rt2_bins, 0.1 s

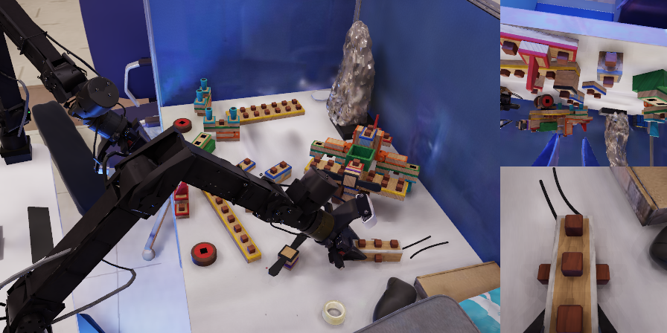R 617 -330 18, 73 -32 -61, -40 -92 1, 31. L 297 25 119, 70 -20 -69, 15 98 -13, 20. Camera 161 -819 740, 31 71 -63, 92 -40 0

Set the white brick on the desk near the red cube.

0 123 130 135 128 128 128 255 128 128 128 128 128 128 196
